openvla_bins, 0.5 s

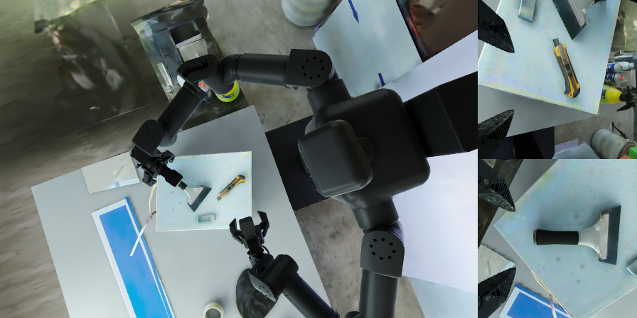R -315 55 1091, -5 24 97, -58 78 -22, 93. L 30 226 1089, -14 -44 89, 95 -31 0, 93. Camera 1345, 0 -9 -100

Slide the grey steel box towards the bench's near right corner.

113 117 136 129 111 129 253 138 145 134 124 123 82 252
